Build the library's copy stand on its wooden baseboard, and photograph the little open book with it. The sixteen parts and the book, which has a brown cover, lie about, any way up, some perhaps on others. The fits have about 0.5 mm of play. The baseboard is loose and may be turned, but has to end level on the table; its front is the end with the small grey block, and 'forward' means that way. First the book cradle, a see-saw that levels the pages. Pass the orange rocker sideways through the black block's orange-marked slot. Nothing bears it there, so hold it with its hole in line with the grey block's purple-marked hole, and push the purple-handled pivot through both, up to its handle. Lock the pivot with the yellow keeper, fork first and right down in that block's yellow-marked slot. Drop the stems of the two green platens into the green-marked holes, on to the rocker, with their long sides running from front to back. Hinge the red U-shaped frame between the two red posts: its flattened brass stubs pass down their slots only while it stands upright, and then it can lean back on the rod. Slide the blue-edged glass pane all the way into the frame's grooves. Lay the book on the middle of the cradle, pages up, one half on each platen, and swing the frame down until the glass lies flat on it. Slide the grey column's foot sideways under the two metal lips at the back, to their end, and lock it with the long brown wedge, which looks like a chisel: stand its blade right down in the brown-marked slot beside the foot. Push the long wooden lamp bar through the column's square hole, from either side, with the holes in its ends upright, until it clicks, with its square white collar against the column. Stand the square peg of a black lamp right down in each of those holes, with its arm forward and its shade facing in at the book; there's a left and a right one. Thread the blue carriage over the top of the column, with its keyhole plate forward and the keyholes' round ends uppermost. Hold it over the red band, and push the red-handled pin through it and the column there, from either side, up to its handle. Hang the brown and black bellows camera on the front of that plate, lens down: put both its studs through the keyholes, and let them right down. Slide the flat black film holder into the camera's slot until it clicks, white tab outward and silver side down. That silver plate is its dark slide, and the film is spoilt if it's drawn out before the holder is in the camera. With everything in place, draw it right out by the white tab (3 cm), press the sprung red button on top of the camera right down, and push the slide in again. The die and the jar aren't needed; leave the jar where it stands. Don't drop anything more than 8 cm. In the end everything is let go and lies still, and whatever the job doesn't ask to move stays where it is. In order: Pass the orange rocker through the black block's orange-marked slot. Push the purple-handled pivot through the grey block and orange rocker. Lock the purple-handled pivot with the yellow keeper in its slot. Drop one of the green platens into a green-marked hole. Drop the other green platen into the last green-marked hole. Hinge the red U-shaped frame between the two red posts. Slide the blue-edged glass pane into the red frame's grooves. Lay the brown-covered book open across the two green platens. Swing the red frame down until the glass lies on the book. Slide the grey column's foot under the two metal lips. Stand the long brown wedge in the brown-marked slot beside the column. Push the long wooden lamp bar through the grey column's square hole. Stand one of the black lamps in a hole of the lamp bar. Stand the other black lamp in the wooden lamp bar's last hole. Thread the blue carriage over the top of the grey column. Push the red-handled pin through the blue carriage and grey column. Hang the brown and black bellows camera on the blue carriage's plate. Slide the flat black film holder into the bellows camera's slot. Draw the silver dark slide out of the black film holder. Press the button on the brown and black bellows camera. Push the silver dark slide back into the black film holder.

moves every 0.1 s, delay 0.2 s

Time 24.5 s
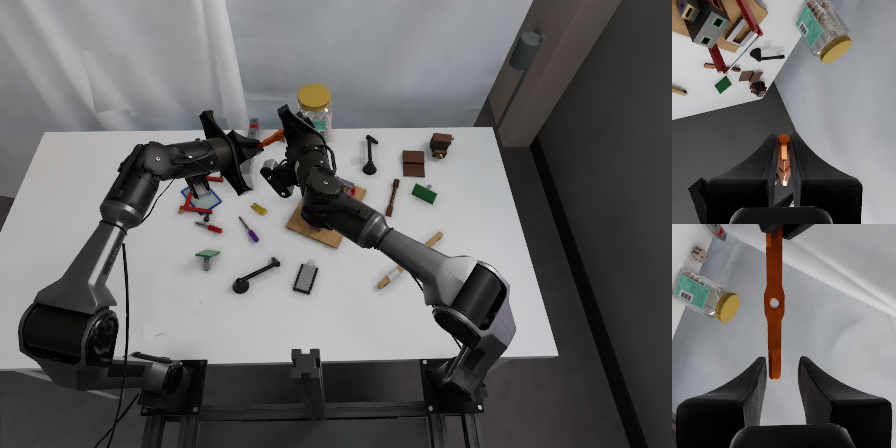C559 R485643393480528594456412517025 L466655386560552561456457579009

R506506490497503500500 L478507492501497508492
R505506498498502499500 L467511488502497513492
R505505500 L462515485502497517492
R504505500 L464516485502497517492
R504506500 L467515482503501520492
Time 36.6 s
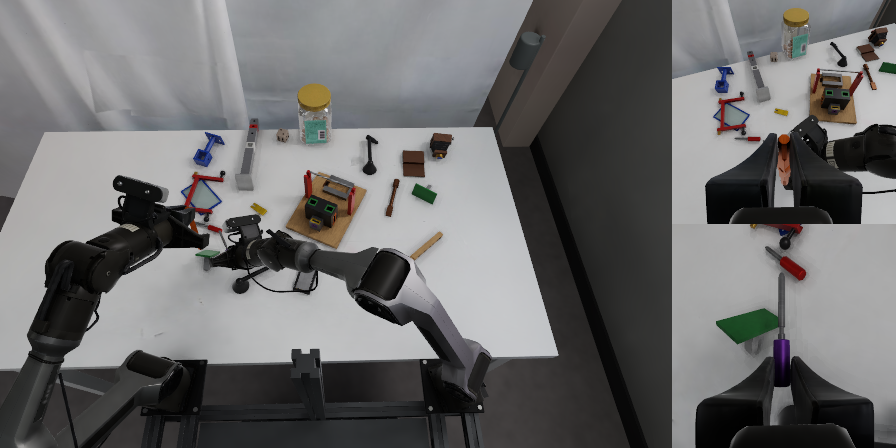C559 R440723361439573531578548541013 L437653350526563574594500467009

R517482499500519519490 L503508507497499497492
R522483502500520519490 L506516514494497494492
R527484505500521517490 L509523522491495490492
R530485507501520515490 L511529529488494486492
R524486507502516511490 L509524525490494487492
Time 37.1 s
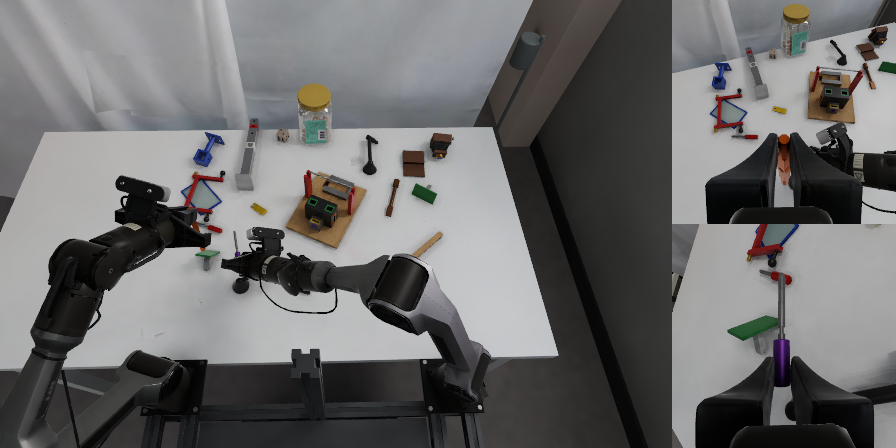C559 R447720358433560544572566521013 L438656352526565572595496468009

R528488508502517510490 L510523525491495487492
R534490508503518509490 L511525528490495487492
R530491508503516507490 L510521524492496488492
R533493509503516506490 L509522525491495488492
R538494509503517505490 L509523527491494487492
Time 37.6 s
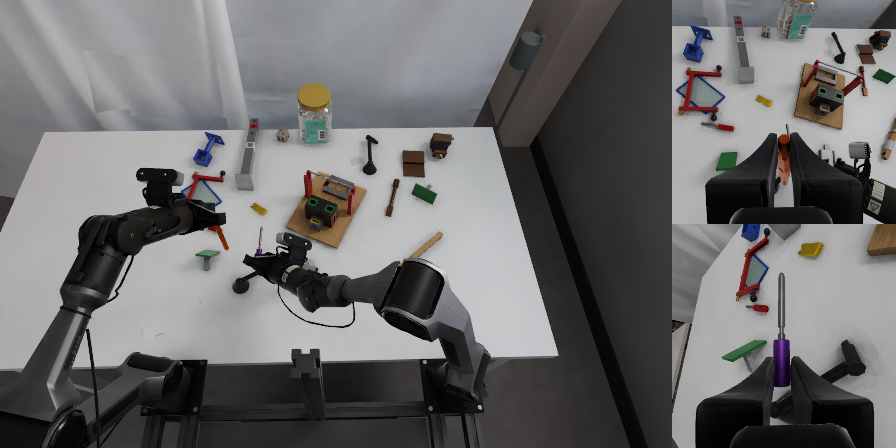C559 R459719359439552560567574504013 L442668362533571562595475479009

R536495508502516504490 L508520525492494488492
R535505509499517502490 L507522527492493488492
R533513510495518500490 L506525529490492487492
R527512508496515499490 L504520525492493489492
R520518507493512498490 L504520527492493488492
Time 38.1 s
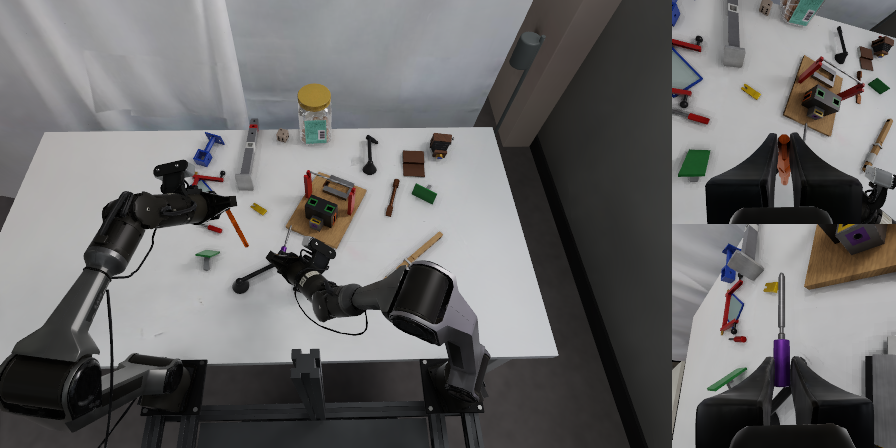C559 R473720361451551571564576490013 L446679370539575554590458492010

R515525507490510497490 L505520531492492487492
R510523505491508498490 L504515527494493489492
R507514509494505499490 L504517528494492489492
R507505513498503500490 L504520530492491488492
R505501513 L502516527494493489492
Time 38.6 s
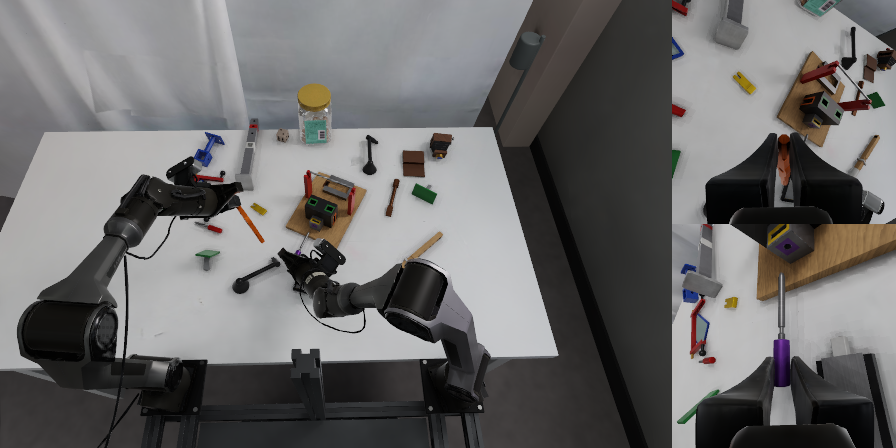C559 R480728362462560570563572472013 L448691379546576546583444509009

R503500509 L503519528493493488492
R500500505 L505521530492492487492
R499500504 L505517525493493489492
R500500504 L505519526492493488492
R500500504 L505521529491493487492
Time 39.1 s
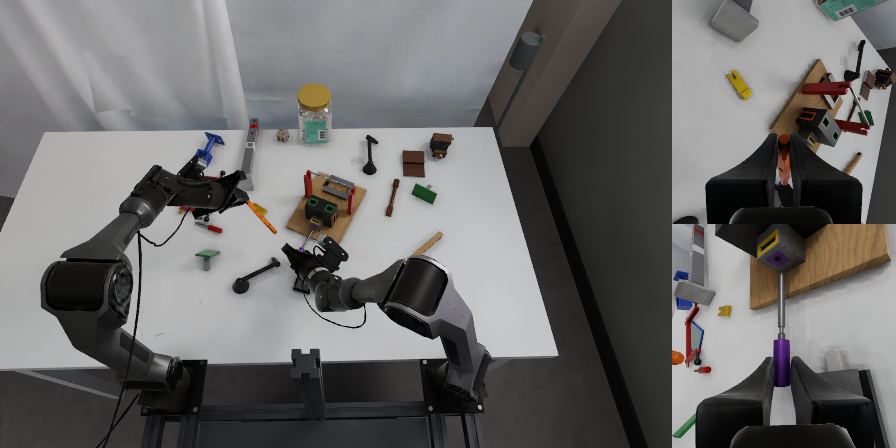C559 R482729365464562570562572469013 L450701388553574541572435525009

R500500503 L505518525492494488492
R500499502 L505520525492493487492
L507523526491493486492
L506519523492493487492
L506521524491493486492
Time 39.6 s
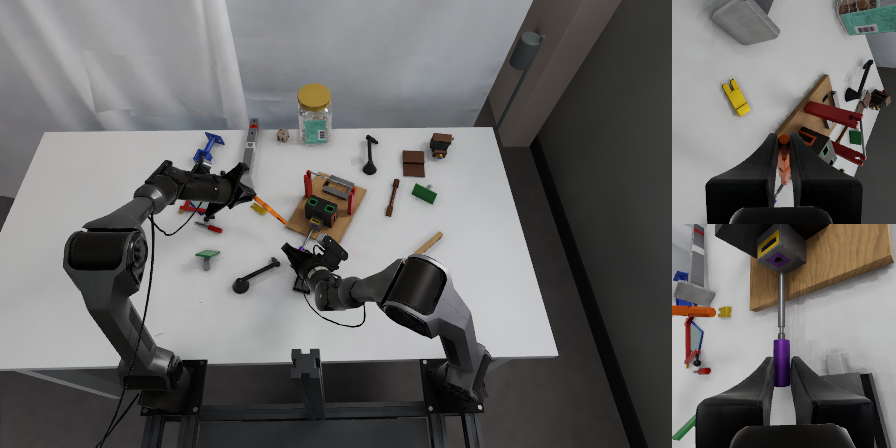C559 R482729366464561570562572469012 L452712398559571538559430541009

L506521525491493486492
L505518523492493487492
L506516519492494488492
L507512516493496489492
L508509514495497490492
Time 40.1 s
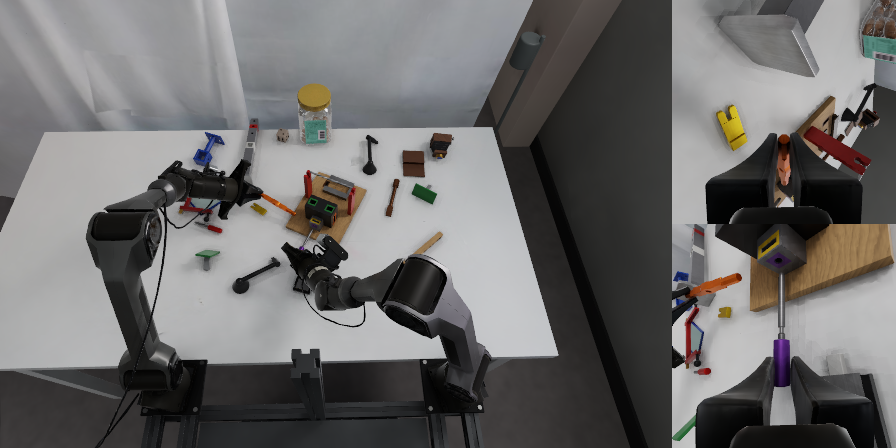C559 R482729366464561570562572469012 L454724406565567535543429555009

L507506512496497491492
L505504510497497492492
L504501508498498493492
L506498505499499495492
L508495502500500496492
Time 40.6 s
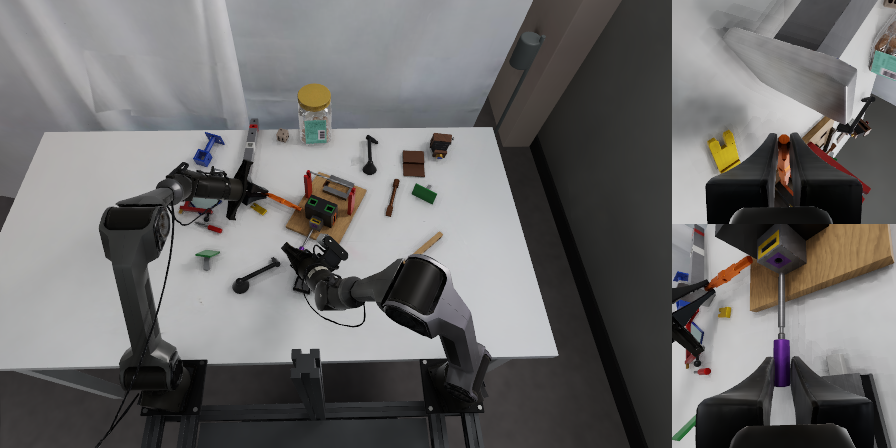C559 R482729366464561570562572469012 L457730410569564534534430563009

L509494500500500497492
L510493500501500497492
L509494500501500497492
L505494500
L502495501
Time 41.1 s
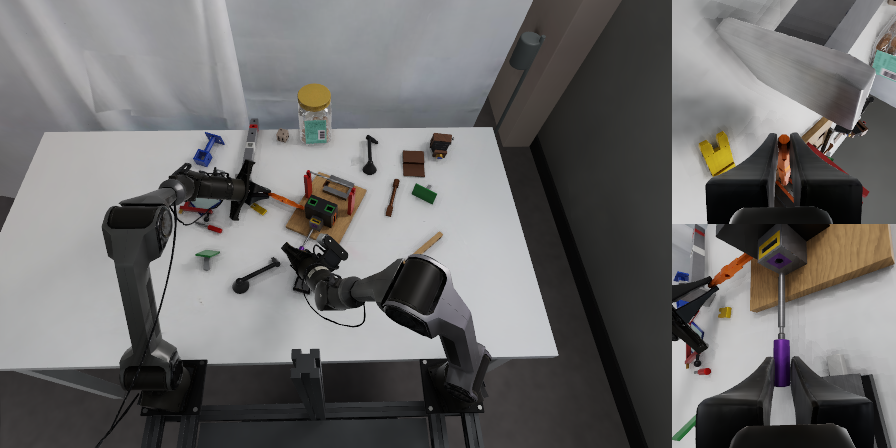C559 R482729366464561570562572469012 L459730411571562533532430564009

L501495501
L501495501
L501495501
L501495501
L501496501
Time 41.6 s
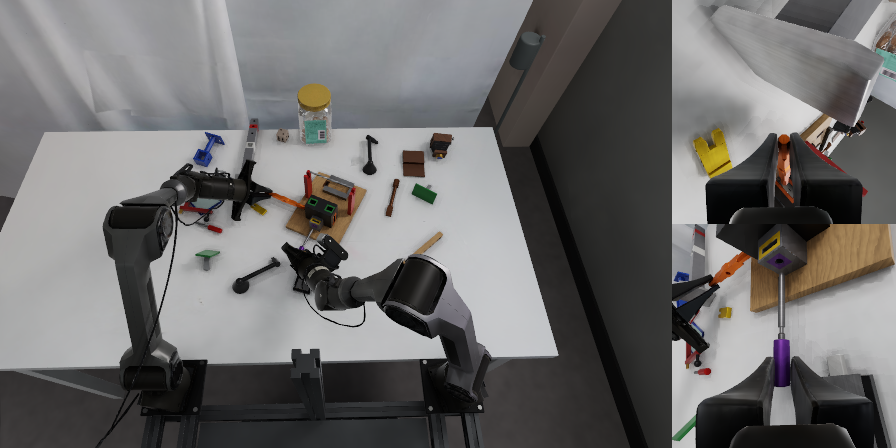C559 R482729366464561570562572469012 L460730411571562534531430564009

L501497500
L501498500
hold
hold
hold
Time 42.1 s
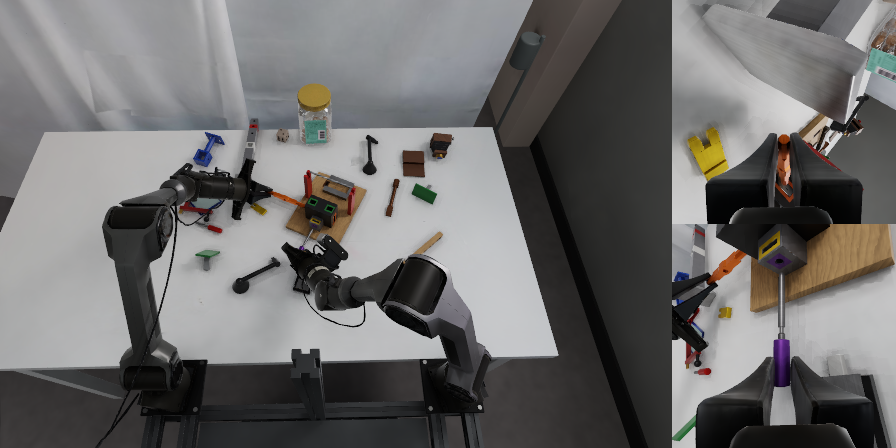C559 R482729366464561570562572469012 L460729411571561534530429563009

L503499497
L505499495
L505500496
L505501497
L504501498
L504501498
L504501499
L503502500
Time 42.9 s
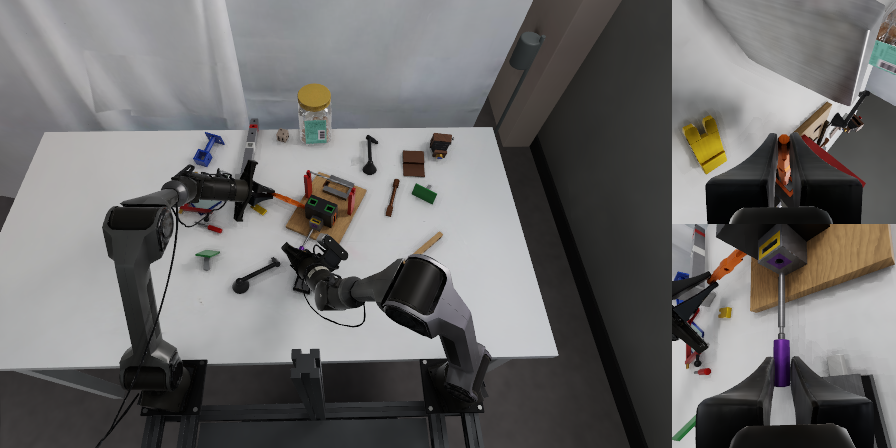C559 R482729366464561570562572469012 L462729409572560534530429563009

L502502500
L501502500
L500502500
L500502500
hold
hold
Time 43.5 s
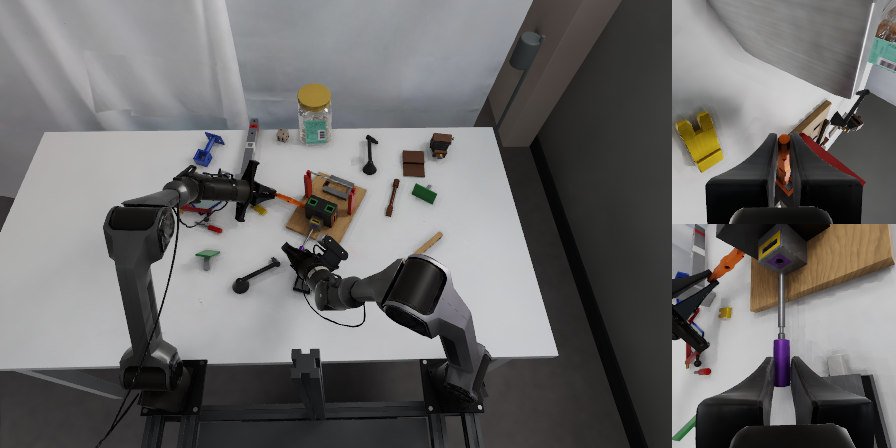C559 R482729366464561570562572469012 L462728409572560534530429563009

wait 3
L501500500
L502501499501499500492
L504500498
L506500498
L506499498
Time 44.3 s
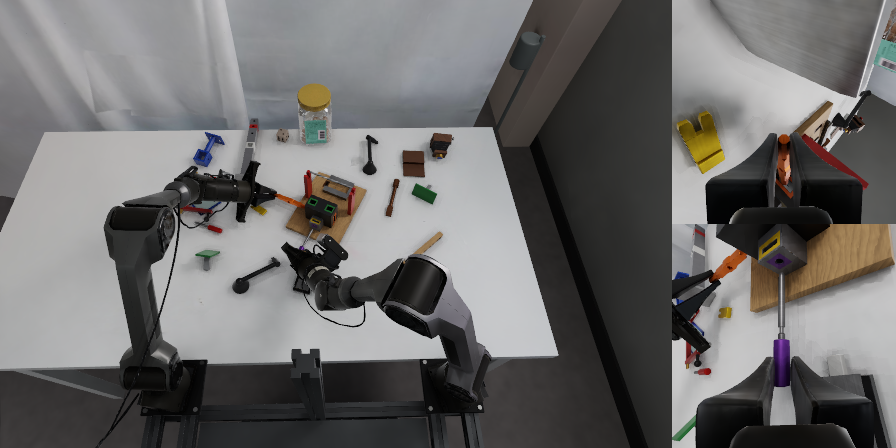C559 R482729366464561570562572469012 L463729409571561535530429563009

L507499497
L507499497
L507499498
L507500497
L507500497
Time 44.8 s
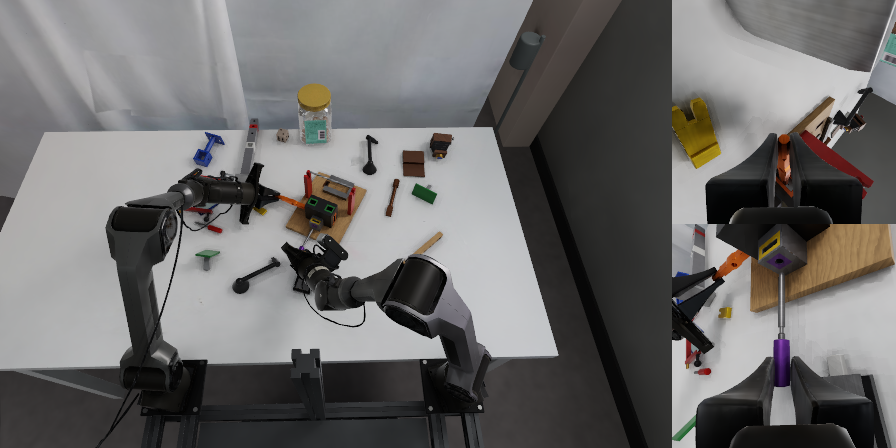C559 R482729366464561570562572469012 L465729408571561535530428563009

L506499498
L507499497
L508499497
L507499497
L507499497
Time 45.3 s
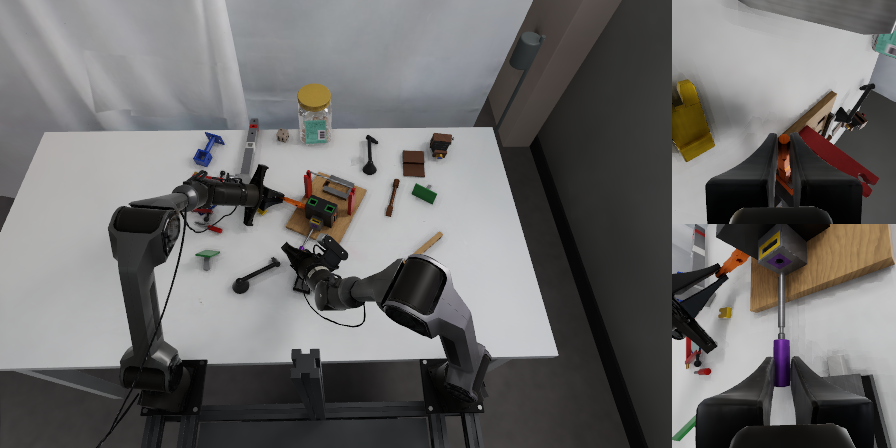C559 R482729366464561570562572469012 L468729406571561535530428563009

L507499497
L506499498
L507500497
L507500497
L507500498
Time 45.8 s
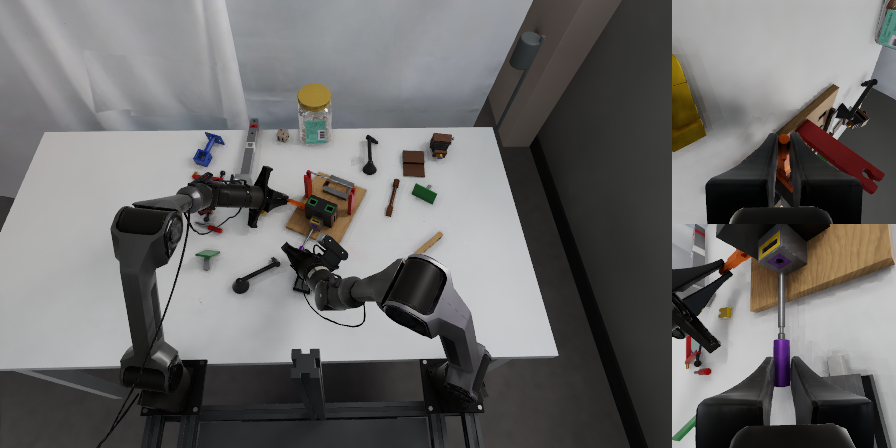C559 R482729366464561570562572469012 L471729405571561535530428563009

L507499497
L507499497
L506499497
L507499497
L508499497
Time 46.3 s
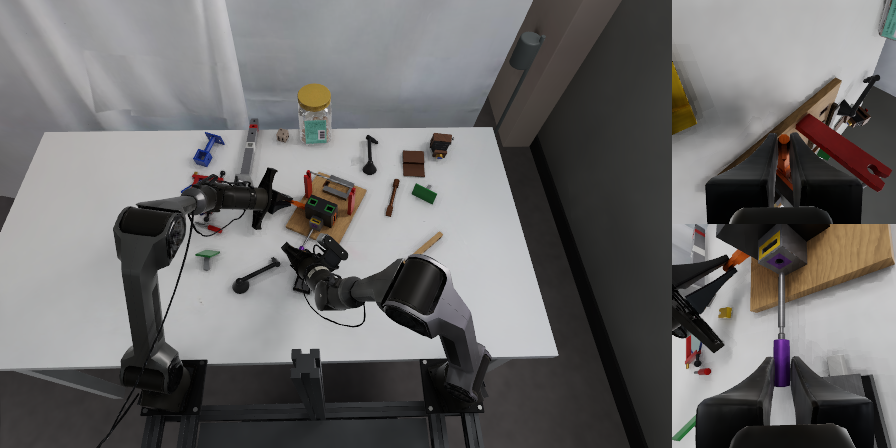C559 R482729366464561570562572469012 L474729404571561535530428563009

L507499497
L507500497
L507500497
L507500497
L507499497
